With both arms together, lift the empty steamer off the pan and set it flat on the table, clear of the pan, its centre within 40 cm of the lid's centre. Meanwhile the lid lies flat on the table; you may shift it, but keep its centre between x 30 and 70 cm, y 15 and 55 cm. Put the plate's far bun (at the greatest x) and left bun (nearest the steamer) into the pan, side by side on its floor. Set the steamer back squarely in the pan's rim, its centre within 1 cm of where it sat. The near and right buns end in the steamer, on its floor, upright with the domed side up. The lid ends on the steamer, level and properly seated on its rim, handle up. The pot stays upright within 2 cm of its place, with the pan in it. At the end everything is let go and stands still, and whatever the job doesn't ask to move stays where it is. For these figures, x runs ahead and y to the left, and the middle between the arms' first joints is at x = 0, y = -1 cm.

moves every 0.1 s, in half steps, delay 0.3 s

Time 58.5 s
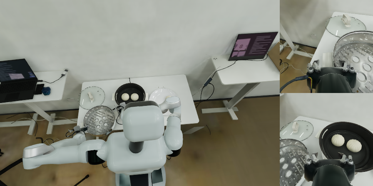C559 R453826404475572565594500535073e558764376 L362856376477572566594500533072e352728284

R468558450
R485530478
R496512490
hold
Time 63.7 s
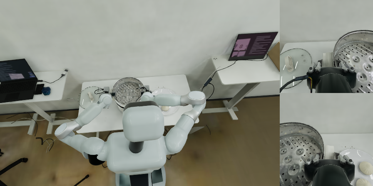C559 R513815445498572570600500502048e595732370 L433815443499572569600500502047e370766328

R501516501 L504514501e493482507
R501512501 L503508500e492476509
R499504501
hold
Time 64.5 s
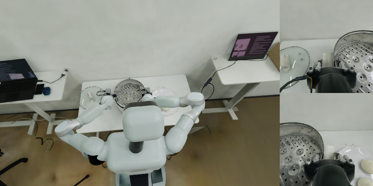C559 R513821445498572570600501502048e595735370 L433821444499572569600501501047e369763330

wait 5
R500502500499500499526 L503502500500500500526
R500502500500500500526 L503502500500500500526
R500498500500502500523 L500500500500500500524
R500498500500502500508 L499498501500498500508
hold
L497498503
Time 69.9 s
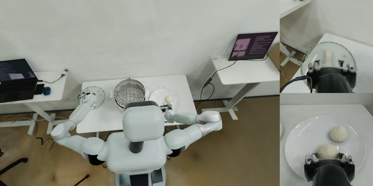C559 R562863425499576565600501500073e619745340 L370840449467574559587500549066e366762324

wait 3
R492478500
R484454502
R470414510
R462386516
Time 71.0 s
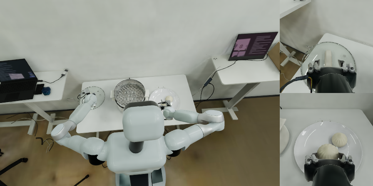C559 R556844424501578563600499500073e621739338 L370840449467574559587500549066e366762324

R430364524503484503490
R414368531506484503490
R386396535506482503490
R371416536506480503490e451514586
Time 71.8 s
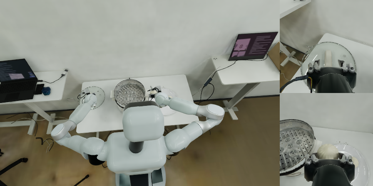C559 R523802433487576563598500521073e614735350 L370840449467574559587500549066e366762324

R351492534501480501490
R348494531501480501490
R351508531501482501490
R353522528501482501490
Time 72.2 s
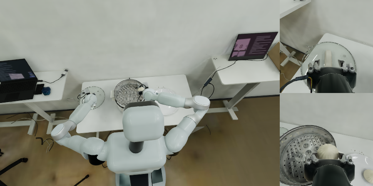C559 R491802440478577560594500535073e594739370 L370840449467574559587500549066e366762324

R380564521500486500490
R404598516499492499490
R443614504
R463604498
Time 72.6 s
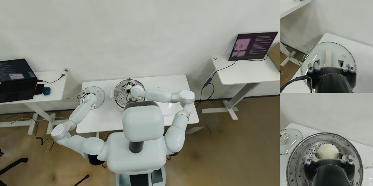C559 R468806446471575559590500544073e577742379 L370840449467574559587500549066e366762324

R483576497
R489554497
R493524499
R497510497e499496501
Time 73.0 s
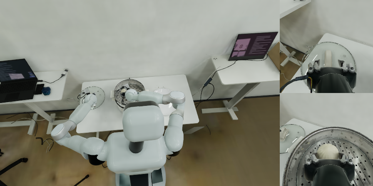C559 R460826447472577558589500545073e567749381 L370840449467574559587500549066e366762324

Re503492503
hold
hold
hold
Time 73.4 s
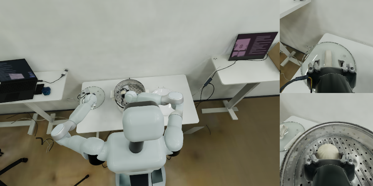C559 R460829447472577558590500545073e565751381 L370840449467574559587500549066e366762324

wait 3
R499498499501498501518
R500498500501498501518
R504502501500500500516
R503502503500500500505
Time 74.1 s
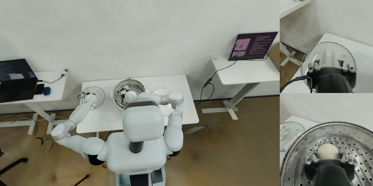C559 R459829447471576558589500545074e565751381 L370840449467574559587500549066e366762324

hold
hold
hold
R506476500
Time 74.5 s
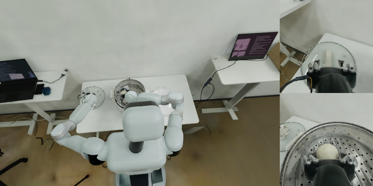C559 R459829447470576558589500546090e566750381 L370840449467574559587500549066e366762324

R511450500
R521406501
R530380501
R565380502
R598396497
R634438496501504501500
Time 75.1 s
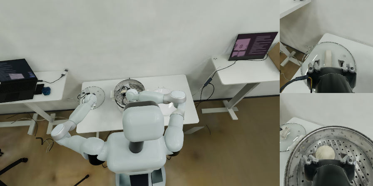C559 R465812445470577557589500546090e575743379 L370840449467574559587500549066e366762324

R647468494e623458433
R655490489e622462417
R660496487
R658498489500504497500
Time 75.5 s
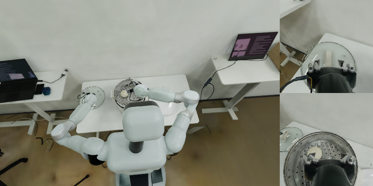C559 R489802443469576557589501546090e595735369 L370840449467574559587500549066e366762324

R657500487
R654508487500506500500
R655520486500506500500
R652544483
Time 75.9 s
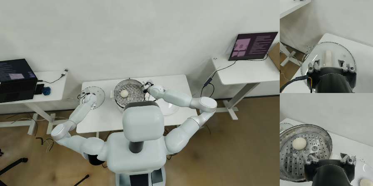C559 R514801441470576557589500546090e612731353 L370840449467574559587500549066e366762324

R647560483
R640584485497506500500
R630596486499506499500
R617612482497506497500
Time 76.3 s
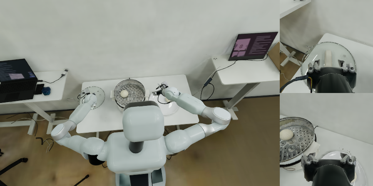C559 R545809439470576558589500545090e625730332 L370840449467574559587500549066e366762324

R607620481
R597618483
R594614483
R572588486
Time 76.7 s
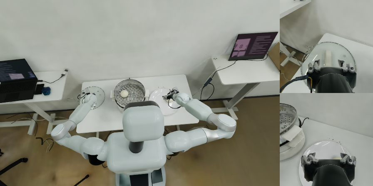C559 R566829437472575559590500543090e628730324 L370840449467574559587500549066e366762324

R551570488
R521534495
R507516496
R496502499
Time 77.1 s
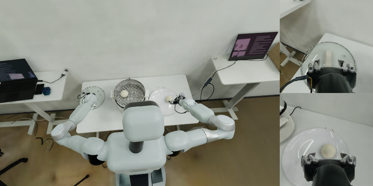C559 R579844435473576559591500542090e627732324 L370840449467574559587500549066e366762324

R496502499
R497502500
R497502500
R497500500
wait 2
R493512510
R489524520
R484542531
R482554539
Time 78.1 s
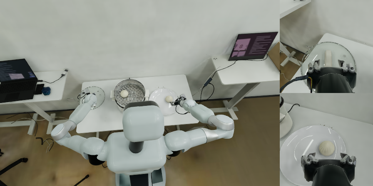C559 R579847436473576559591500542090e626734327 L370840449467574559587500549066e366762324

R480562541
R478562543
R481552534
R483540526
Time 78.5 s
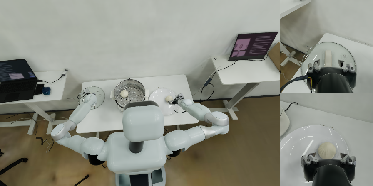C559 R576856444473576559591500542090e622739336 L370840449467574559587500549066e366762324

R490522513499500501460
R497510503499500501460
R503502500500500500470
R503500500500502500478
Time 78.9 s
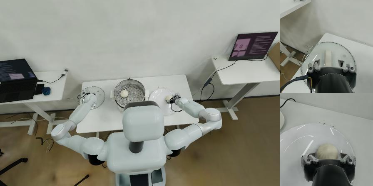C559 R573863448472576558591500542080e618743342 L370840449467574559587500549066e366762324

R503500500500502500478
R503500500500500500478
hold
hold
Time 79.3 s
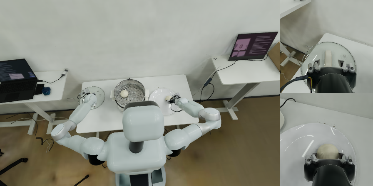C559 R573863449472576558591501542073e618743343 L370840449467574559587500549066e366762324

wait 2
R492480500
R483458500
R465420502
R452392507
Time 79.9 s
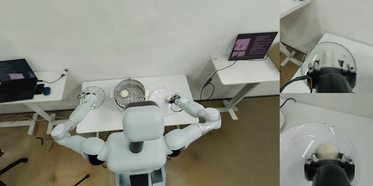C559 R573862448473577558591501542073e619742342 L370840449467574559587500549066e366762324

R442368511
R441360510
R438356510e515478473
R435356507e511484480
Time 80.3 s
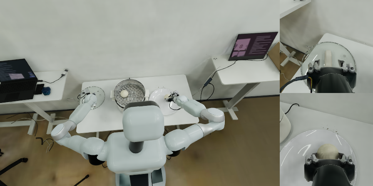C559 R565846447473578557591501542073e621737338 L370840449467574559587500549066e366762324

R421364507
R411374506504496501490
R390392505504494501490
R374406504504494501490
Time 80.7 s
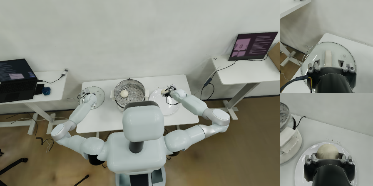C559 R552818447474578557591501541073e623733337 L370840449467574559587500549066e366762324

R357436498504494501490
R349454499504494501490
R343478493501494501490
R341484494501494501490e421492599
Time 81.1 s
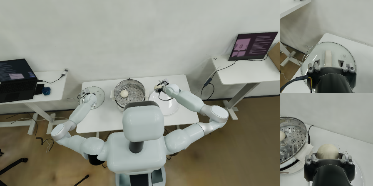C559 R530804447473577558591500542073e617732347 L370840449467574559587500549066e366762324

R343506493501494501490e411494598
R354522496501494499490
R378566491
R399598492
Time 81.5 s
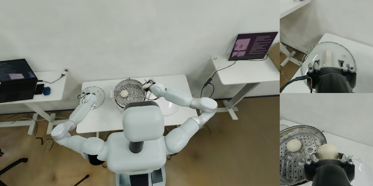C559 R505802447472576559590501543073e605734361 L370840449467574559587500549066e366762324

R442614488
R463604489
R481574493
R487554493
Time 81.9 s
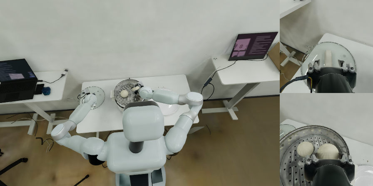C559 R486817446471576558590500545073e591739372 L370840449467574559587500549066e366762324

R493524499
R496510499
R496500499
R496498499
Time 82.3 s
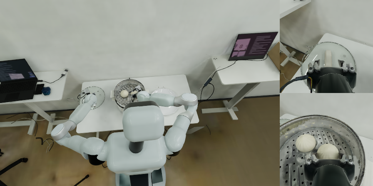C559 R484829445471576558589500545073e587744374 L370840449467574559587500549066e366762324

R496498499
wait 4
R500500500500498500519
R500500500500498500519
R501500501500500500516
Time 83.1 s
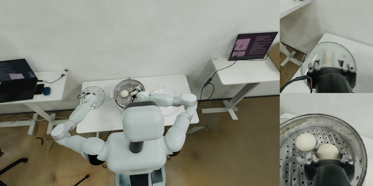C559 R484829445471576558589500545073e586745374 L370840449467574559587500549066e366762324

R501500501500500500505
hold
hold
hold
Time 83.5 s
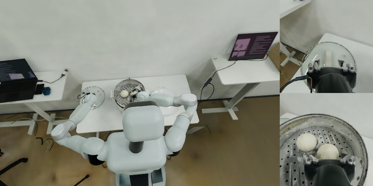C559 R483829445470576557589500546090e587744374 L370840449467574559587500549066e366762324

R504480499 L493514513
R507458496 L488530524
R510420496 L477548536
R510396493 L470558543499502501500
R530380492504508501500 L470552537
R549378489504516501500 L471542530
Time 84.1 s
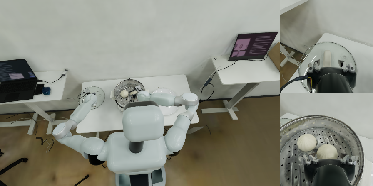C559 R485820443471577556589500546090e590740373 L369846455469574559588499548066e369764328

R583414486504520501500 L482520516
R610446487506522503500 L490506504
R633484483501524501500 L494498500500498500460
R635496483501526501500 L496498501500498500460
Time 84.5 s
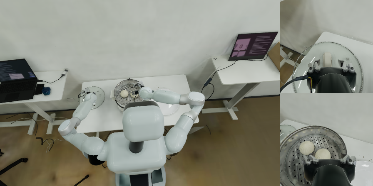C559 R494802441476576560593500537090e598734368 L365853460468574559588500547066e373767332

R637502482503526500500 L496498501500500500460
R637508479503526500500 L499498501500500500463
R630510481500522500500 L497498500500500500475
R620510482500518500500 L499498501500500500479
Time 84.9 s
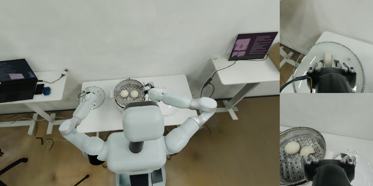C559 R523799438487574566598500519090e613731352 L365853460468574559588500548024e374767333

R592506486500510500500e538504426 L499500501500500500479
R569508486e529504439 L499500501500500500479
R535504492
R514502497
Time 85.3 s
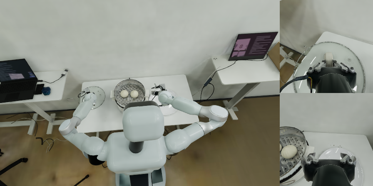C559 R544801435493574567600500510090e622731339 L365853460468575559588500548022e374767333

hold
hold
hold
hold
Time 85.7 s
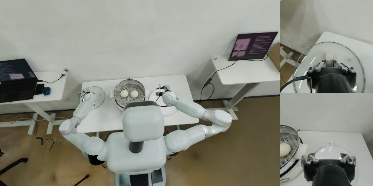C559 R547801434494574567600500509090e624731334 L365853460468575558588500548022e373766333

L506476500
L510454498
L517414503
L520384508
L528358511506508500490
L536350509504514499490
L533344509503520500490
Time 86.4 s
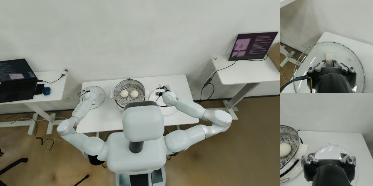C559 R547801434494574567600500509090e624731334 L368839458468576557588501547022e369762331

L533342509503524500490
L535342506504526499490
L537344505506524500490
L564362500504524501490
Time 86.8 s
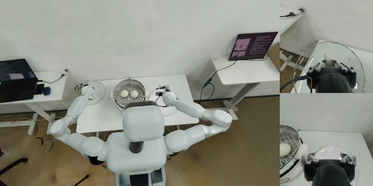C559 R547801434494574567600500509090e624731334 L375816458476577559593501536022e365753329

L588380496503526500490e480388506
L614418491501528501490e490412513
L620446488503526503490
L637478482501528501490
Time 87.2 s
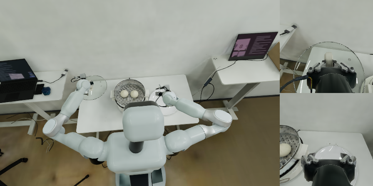C559 R547801434494574567600500509090e624731334 L388793456489578562598500518022e361742328

L647488480500530500490
L641490480500528500490e519480538
L640490482500526500490e523476542
L640488482500526500490
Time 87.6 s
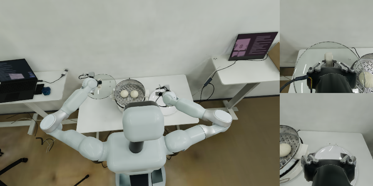C559 R547801434494574567600500509090e624731334 L416788452501578562600501497022e363733334

L641488483500528500490
L638490483501524499490
L637492482501520499490
L628496482501514499490e549470559
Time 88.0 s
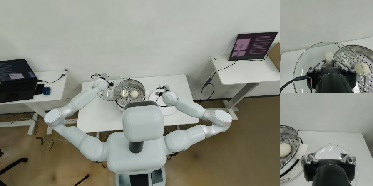C559 R547801434494574567600500509090e624731334 L444788448513579560598500479022e369730344

L617498485501510499490e552464558
L583500491503506503490
L561508495
L528506499
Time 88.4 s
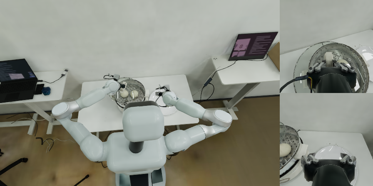C559 R547801434494574567600500509090e624731334 L467789445519580558596499470022e376729352

L511500500e506488506
L499494504e499486499
L500490506
L500490506
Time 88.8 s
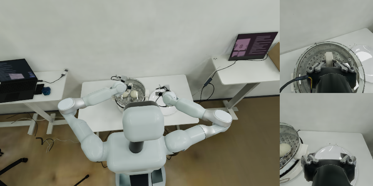C559 R547801434494574567600500509090e624731334 L474791443518580558595500469022e382727358

L501490504
L501490504
L500492503
L500496503
hold
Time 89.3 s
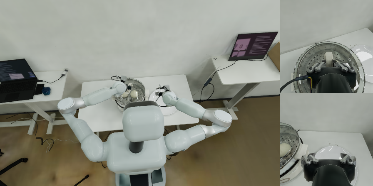C559 R547801434494574567600500509090e624731334 L474790444518579558595500470022e382726358

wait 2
L500514500
L500528500497500503490
L500542494e507492507
L500546494e506490506
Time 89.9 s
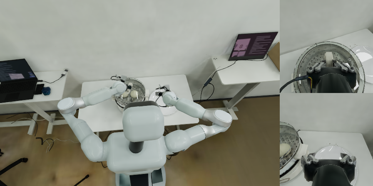C559 R547801434494574567600500509090e624731334 L474790445518579559595501470022e382725358

L499534496
L497524500
L503518503
L503518503e510482507
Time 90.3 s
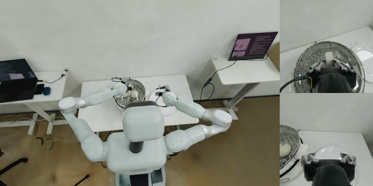C559 R547801434494574567600500509090e624731334 L474796444517580558595501470022e383725359

L501516504e509476506
L499512504
L500514500503500500490
L501512499
